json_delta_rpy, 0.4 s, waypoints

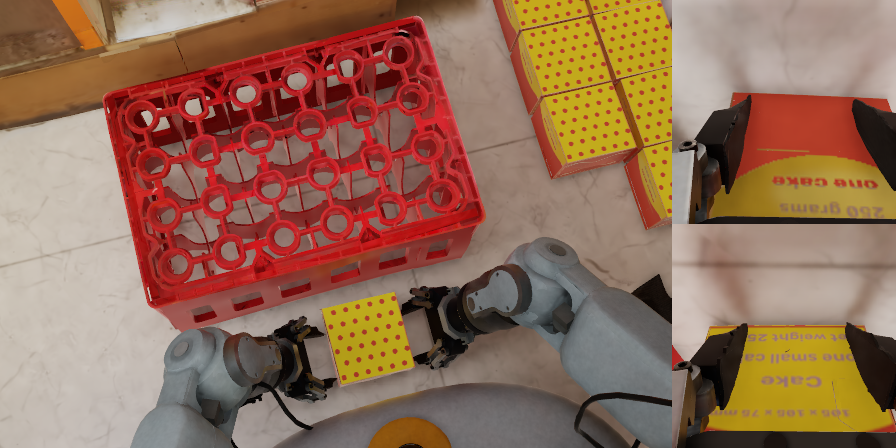R 258 -57 16, 0 46 -89, -100 0 0, 61. L 257 62 18, 1 -46 -89, 100 1 0, 62. Camera 162 73 1227, 23 -6 -97, -24 -97 0

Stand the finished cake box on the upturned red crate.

{"right": {"position": {"x": 1.4, "y": 4.5, "z": 9.8}, "rotation": {"roll": 0.7, "pitch": -0.1, "yaw": 0.1}, "grip": 0.68}, "left": {"position": {"x": -1.2, "y": -4.5, "z": 8.7}, "rotation": {"roll": -0.4, "pitch": 0.1, "yaw": -0.2}, "grip": 0.68}}
